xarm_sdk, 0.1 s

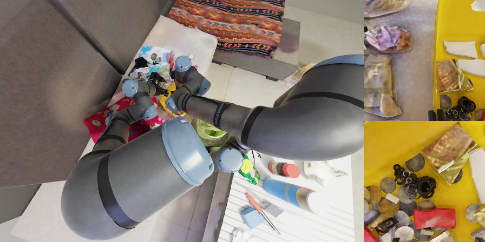R 431 7 73, 0 0 -100, 29 -96 0, 65. L 469 110 101, 43 -45 -78, -63 -77 11, 4. Camera 43 44 785, 28 -4 -96, -5 -100 3
right.set_servo_cartesian([430.8, 7.4, 73.3, 180.0, -0.1, 17.1])
right.set_gripper_position(631)
left.set_servo_cartesian([468.7, 110.0, 101.0, 172.3, -37.8, -34.2])
left.set_gripper_position(40)

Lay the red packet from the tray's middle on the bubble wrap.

right.set_servo_cartesian([431.8, 7.1, 56.6, 180.0, 0.0, 17.1])
right.set_gripper_position(627)
left.set_servo_cartesian([468.7, 110.1, 101.0, 172.3, -37.8, -34.2])
left.set_gripper_position(0)
